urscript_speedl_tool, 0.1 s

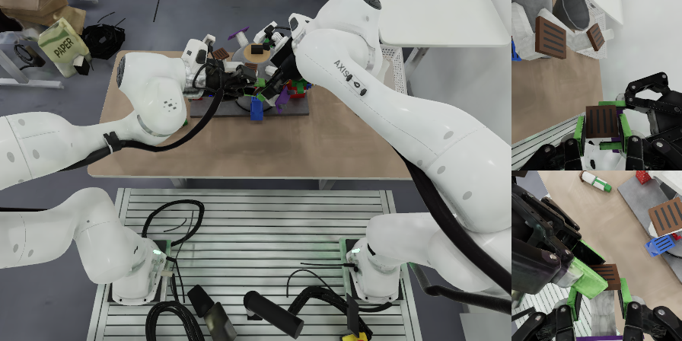R 38 671 553, -52 85 6, 41 19 89, 42. L 14 662 558, 82 48 31, 52 -85 -6, 38. Camera 1009, 2 91 43, 100 -2 0

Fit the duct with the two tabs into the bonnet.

speedl(in_tool([-0.002, 0.002, -0.090, 0.00, 0.00, 0.00]), a=5) # right
rq_move(127) # right
speedl(in_tool([0.000, 0.000, 0.000, 0.00, 0.00, 0.00]), a=5) # left
rq_move(255) # left
